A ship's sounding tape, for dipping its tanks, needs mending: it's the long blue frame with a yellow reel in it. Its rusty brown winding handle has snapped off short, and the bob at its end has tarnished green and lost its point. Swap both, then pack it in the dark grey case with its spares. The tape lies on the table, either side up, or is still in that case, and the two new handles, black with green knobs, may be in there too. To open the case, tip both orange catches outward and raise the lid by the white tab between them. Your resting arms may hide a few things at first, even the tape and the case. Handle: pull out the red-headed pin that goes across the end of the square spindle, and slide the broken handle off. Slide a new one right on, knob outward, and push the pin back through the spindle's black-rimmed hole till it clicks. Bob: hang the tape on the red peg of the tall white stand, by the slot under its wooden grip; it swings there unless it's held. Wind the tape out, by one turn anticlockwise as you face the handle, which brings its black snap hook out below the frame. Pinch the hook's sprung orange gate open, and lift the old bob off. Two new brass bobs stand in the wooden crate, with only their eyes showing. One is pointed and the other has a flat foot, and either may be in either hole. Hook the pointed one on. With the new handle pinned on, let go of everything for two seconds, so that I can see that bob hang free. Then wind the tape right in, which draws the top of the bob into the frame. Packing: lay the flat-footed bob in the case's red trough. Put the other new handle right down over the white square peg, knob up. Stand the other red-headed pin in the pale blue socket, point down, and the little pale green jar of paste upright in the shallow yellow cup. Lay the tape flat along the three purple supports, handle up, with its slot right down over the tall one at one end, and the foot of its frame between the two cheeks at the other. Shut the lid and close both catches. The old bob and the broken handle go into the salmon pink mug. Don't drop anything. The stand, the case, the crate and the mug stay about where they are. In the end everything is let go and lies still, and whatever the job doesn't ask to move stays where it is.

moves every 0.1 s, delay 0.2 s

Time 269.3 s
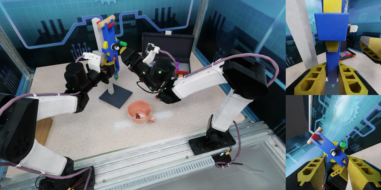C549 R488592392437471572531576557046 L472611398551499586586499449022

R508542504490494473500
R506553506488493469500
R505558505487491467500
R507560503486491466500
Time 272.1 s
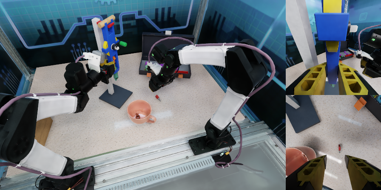C549 R523652396476595519578507562046 L471611398551499586586500449022

R511523502497500490500
R510519502498500491500
R509520502498500492500
R509521502498500492500
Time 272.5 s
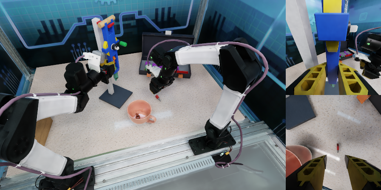C549 R524656396481597517577504564046 L471611398551499586586500449022

R509524501498500492500
R510524501497500492500
R510524501498500492500
R509522501498500492500
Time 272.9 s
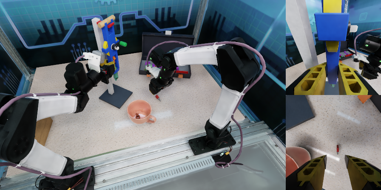C549 R524658397481597517577504564046 L471611398551499586586500449022

R510520501498501492500
R510517500498501493500
R510515499498501493500
R511515499497501492500
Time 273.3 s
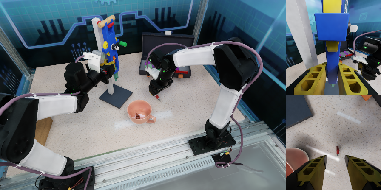C549 R523661397481597517577504564046 L471611398551499586586500449022

R511514499497501492500
R511514499497501492500
R509511499498500493500
R507505499499500495500
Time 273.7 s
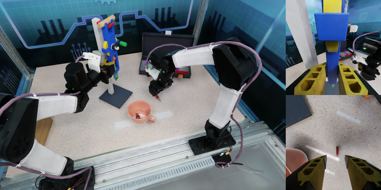C549 R524662397483597517577503564046 L471611398551499586586500449022

R505502498499500497500
R504501498
R502500498
R502500498
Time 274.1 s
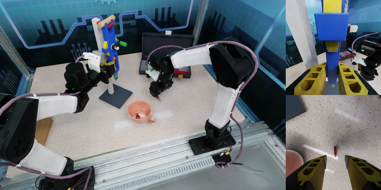C549 R525664398486598517577500563046 L471611398551499586586500449022

R501500498
hold
hold
hold
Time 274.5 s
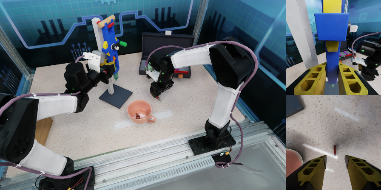C549 R526665397488598516577499564046 L471611398551499586586500449022

hold
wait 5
R498505501502500502484
R497512501503499503484
R498517501504499504492
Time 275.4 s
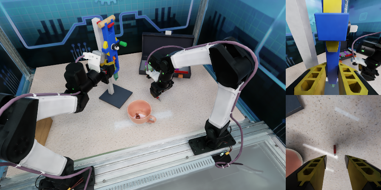C549 R526665397488598516577499564042 L471611398551499586586500449022

R497520501505499504500
R496515503505499505500
R493512506505500505500
R493511507504500504500
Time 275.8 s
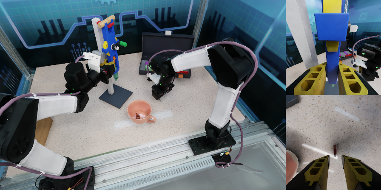C549 R527669396487598516577499564030 L471611398551499586586500449022

R494511505503500503500
R496512504502500503500
R497513502502500502500
R497512502
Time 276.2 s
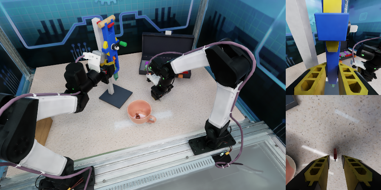C549 R526671398485597519577499564030 L471611398551499586586500449022

R497510501
R497507501
R497506501
R498506500
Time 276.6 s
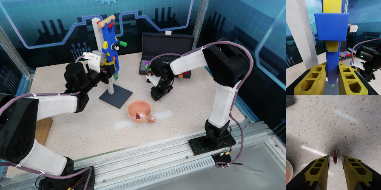C549 R525673398485597519577499564030 L471611398551499586586500449022

R498506500
R498505500
R499504500
R499503500
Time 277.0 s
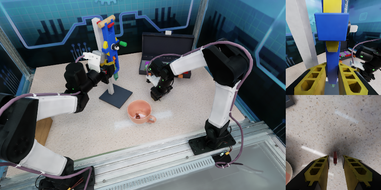C549 R525674398484597520577499564030 L471611398551499586586500449022

R498501500
hold
hold
hold
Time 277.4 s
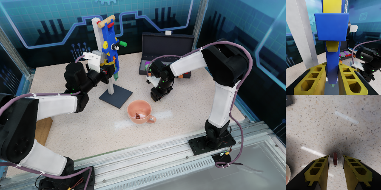C549 R525674398484596521577499564030 L471611398551499586586500449022

hold
R500500499500500500470
R501500499500500500470
R501500499500500500489
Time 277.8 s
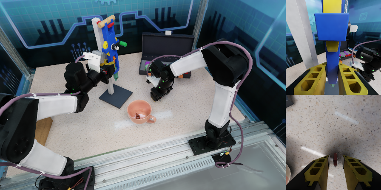C549 R525674399483596521577499564021 L471611398551499586586500449022

R500500499500500500494
R500500499500500500494
R500500500500500500494
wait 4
R500489499
R500478499
R495462498503499504494
R489446498506498508494
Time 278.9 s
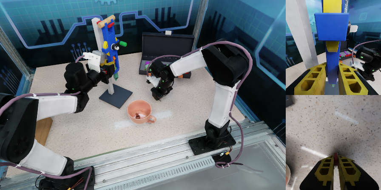C549 R525674398484596521577499564007 L471611398551499586586500449022

R479430499512496515494
R472424497515494519494
R469423494516493521494
R469426492516493521494
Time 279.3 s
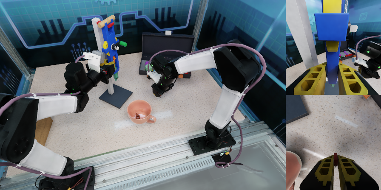C549 R523663398477593527576500565007 L471611398551499586586500449022

R469427493516494522494
R468426494517494523494
R467423496517494525494
R466419497518494526494
